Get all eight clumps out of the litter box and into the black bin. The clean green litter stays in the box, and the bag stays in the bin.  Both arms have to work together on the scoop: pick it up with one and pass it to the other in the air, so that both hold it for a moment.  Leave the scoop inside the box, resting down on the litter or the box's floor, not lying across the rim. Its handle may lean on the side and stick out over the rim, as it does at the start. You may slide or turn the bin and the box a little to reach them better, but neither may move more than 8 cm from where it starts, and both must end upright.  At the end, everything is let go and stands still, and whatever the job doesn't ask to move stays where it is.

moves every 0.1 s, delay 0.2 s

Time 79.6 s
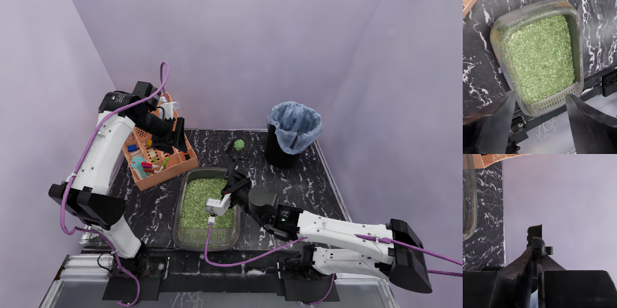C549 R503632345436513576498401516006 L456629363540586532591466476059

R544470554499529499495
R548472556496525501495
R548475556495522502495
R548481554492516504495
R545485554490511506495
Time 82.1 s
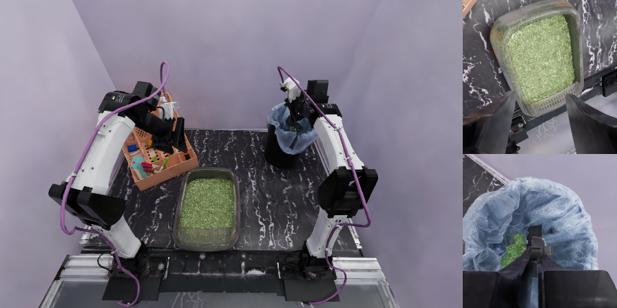C549 R567623418478546586580458543006 L456629363540586532591466476059

R498505506492504515495
R490499506498500505495
R481492499503495495495
R475482496508492487495
R470470490512490478495
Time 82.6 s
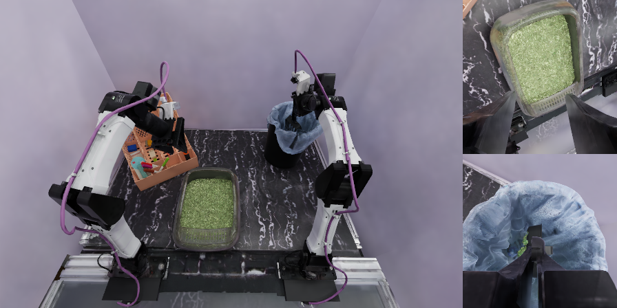C549 R570622421476548585589475539006 L456629363540586532591466476059

R468459483517488472495
R472446476520489468495
R478438473522489467495
R480431472523491468495
R479432472523492468495
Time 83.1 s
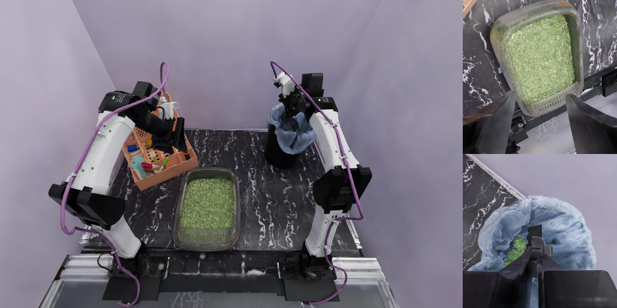C549 R559616417474544586572450547006 L456629363540586532591466476059

R469443462519494474495
R459453451517494479495
R453475439509496489495
R452489432505498498495
R455498432502500502495
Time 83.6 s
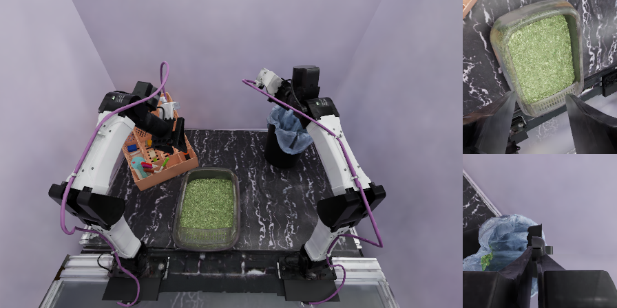C549 R545596404473531591545420540006 L456629363540586532591466476059

R457506434500501504495
R457510438499499505495
R458515441499497506495
R458521443498493506495
R457524444497488507495
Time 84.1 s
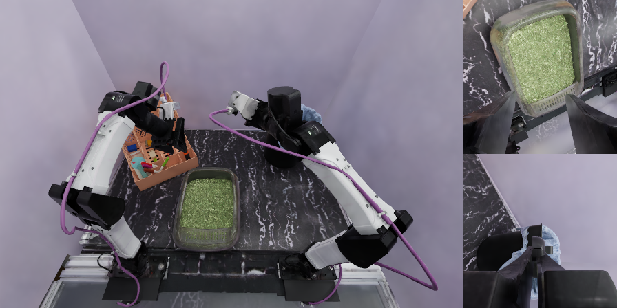C549 R523597376463530588538419544006 L456629363540586532591466476059

R456528447497484507495
R456531449497480507495
R455536451497476506495
R453538452496473506495
R450541452496470507495
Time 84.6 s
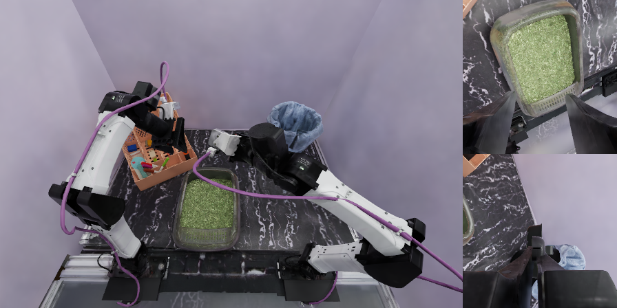C549 R506610354443532576528421555006 L456629363540586532591466476059

R447543451495468507495
R445545451495466506495
R445545450495465506495
R450541455495468506495
R455540460495471504495
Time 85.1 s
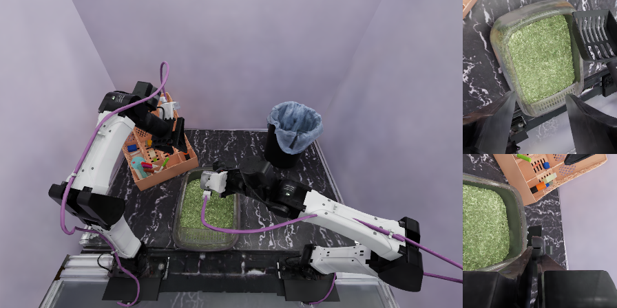C549 R491630337420536548508427568006 L456629363540586532591466476059

R467535472495480501495
R478531480495486499495
R487519487496492499495
R491510491497495500495
R493507494498497499495
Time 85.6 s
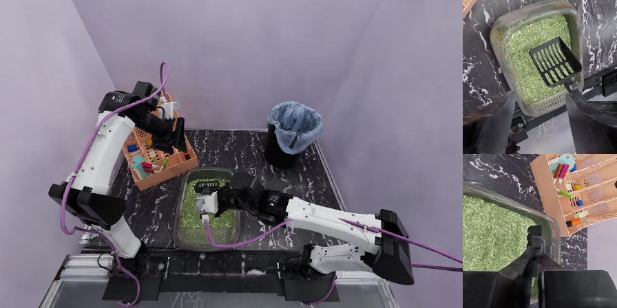C549 R481645327410537523490432573006 L456629363540586532591466476059

R494507495498497499495
R495508496498498498495
R495508496
R496507497
R497504497
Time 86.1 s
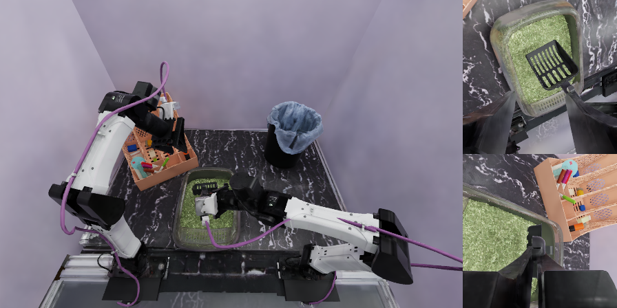C549 R480645326409537520489433573006 L456629363540586532591466476059

R498500498
R499498499
hold
hold
R497508504502502501495
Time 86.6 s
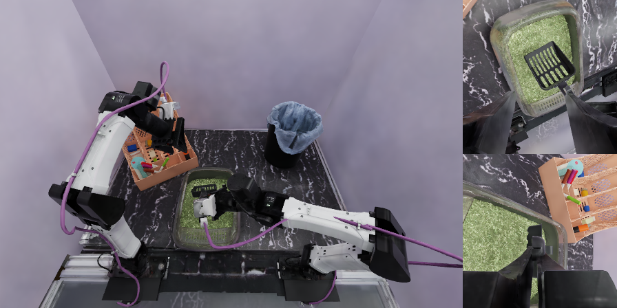C549 R479647325410538519487434574006 L456629363540586532591466476059

R495517508504503501495
R491532514508506501495
R491546520510509500495
R491548522512510501495
R492542523514510503495
R494526519514509506495
R496514515513507507495
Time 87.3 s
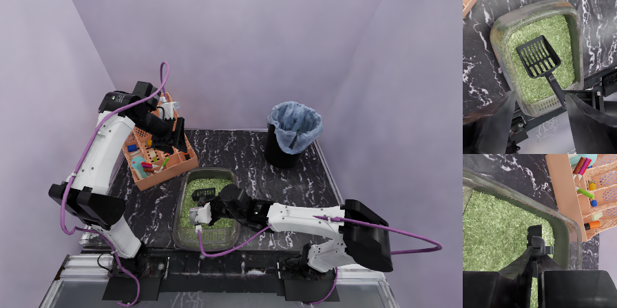C549 R476664328412541524487431571006 L456629363540586532591466476059

R498505511511505507495
R501507509509504505495
R502506507507503503495
R503507505506503502495
R504504504504503501495
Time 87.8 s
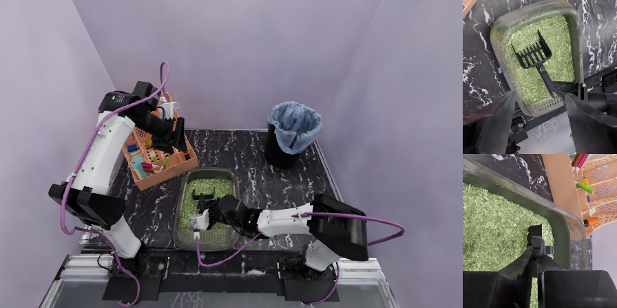C549 R474673331411534532493423564006 L456629363540586532591466476059

R505503504503503500495
R506502504502502500495
R506502504502502499495
R506503503502502499495
R506503503502502499495
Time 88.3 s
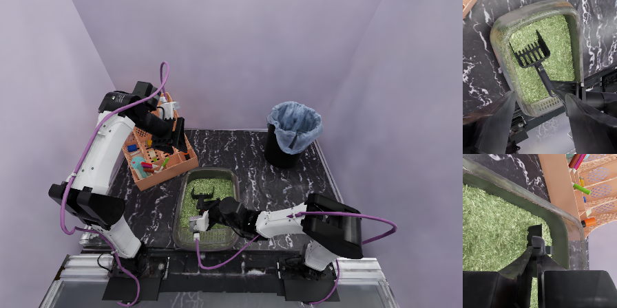C549 R473673331411532533495421562006 L456629363540586532591466476059

R506503503
R504501503
R503501503
R501500501
R501500501
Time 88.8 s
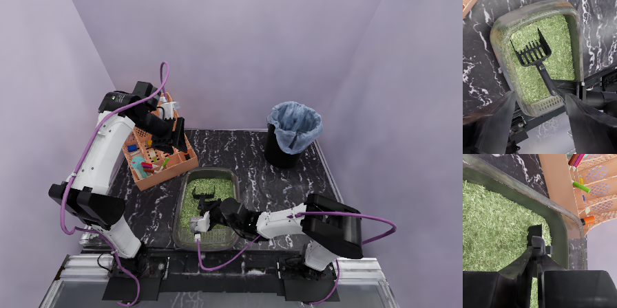C549 R474674332411531534495420560006 L456629363540586532591466476059

hold
hold
R500500499500500500540
R500500499500500500540
R500500499500500500540
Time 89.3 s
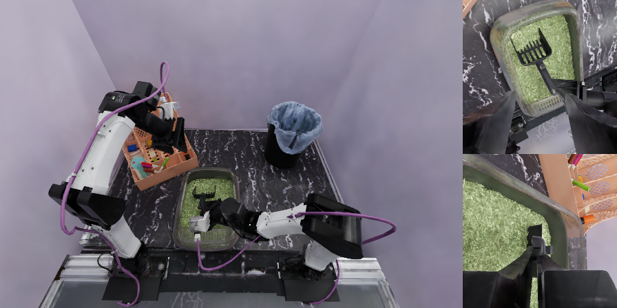C549 R474674332412532535495420560008 L456629363540586532591466476059

R500500500500500500524
R500500500500500500520
R500500500500500500512
hold
hold
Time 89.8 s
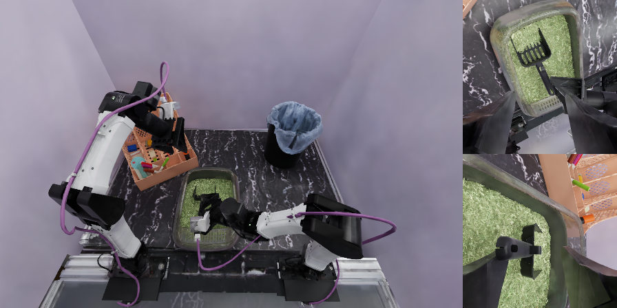C549 R474674332412532535495420560066 L456629363540586532591466476059

hold
R506497496
R512494493
R521487488
R526477485
R527463482
R527456482
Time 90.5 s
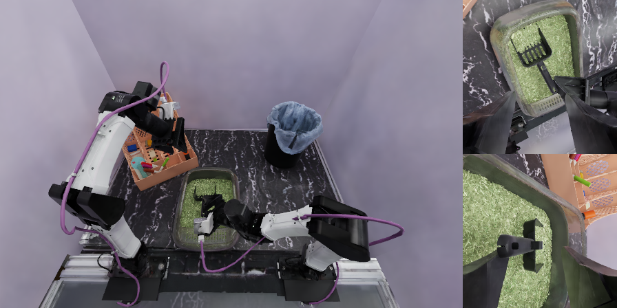C549 R479673330412531536496420560066 L456629363540586532591466476059

R524458485498500497500
R520464487497500495500
R513475491496500494500
R509483493496500493500
R506494495496500494500
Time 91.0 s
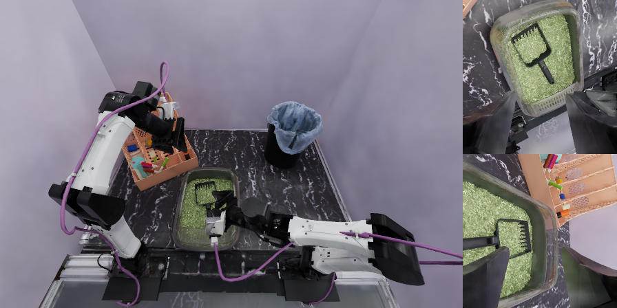C549 R487654325410525536500418557066 L456629363540586532591466476059

R503498496497500495500
R501498497497500497500
R499495498
R498492498
R497490499
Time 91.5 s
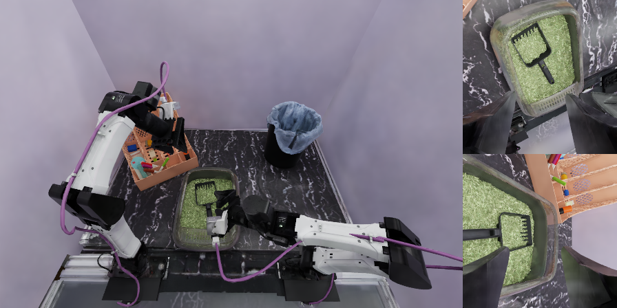C549 R490653324412531535495420559066 L456629363540586532591466476059

R497490499
R499494499
hold
hold
hold
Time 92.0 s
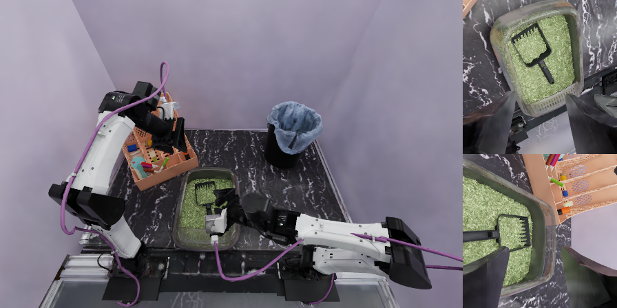C549 R489651324412531535496420560066 L456629363540586532591466476059

hold
hold
hold
hold
hold
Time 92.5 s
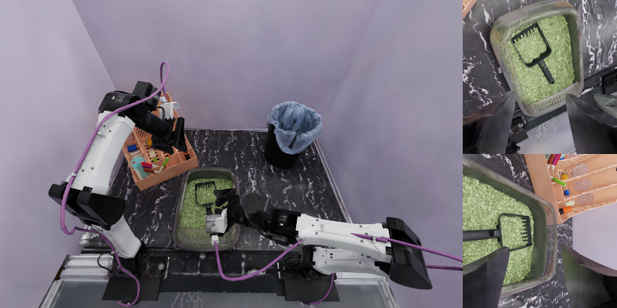C549 R489651324412532535495421561066 L456629363540586532591466476059

hold
hold
hold
hold
hold
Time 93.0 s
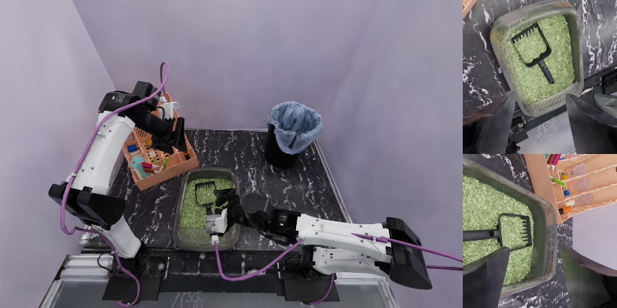C549 R489651324412532535496421561066 L456629363540586532591466476059

hold
hold
hold
hold
hold
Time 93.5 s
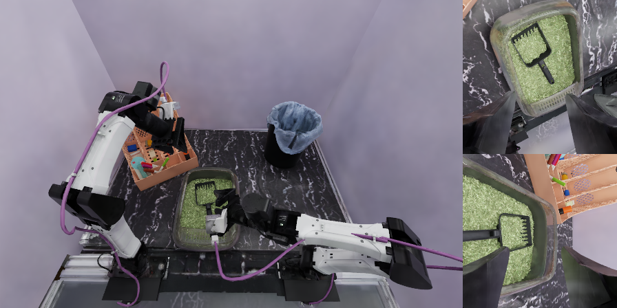C549 R489651324412532535496421561066 L456629363540586532591466476059

done
